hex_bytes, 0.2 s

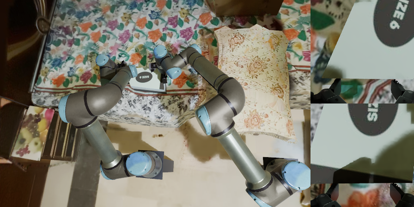R -259 1287 612, -12 99 -1, -5 0 100, 88. L -543 1289 628, 11 99 4, 32 0 -95, 88. Camera 1372, -24 92 30, 97 25 0

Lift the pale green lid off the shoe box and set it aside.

83780380680080080000083481580B800800800000
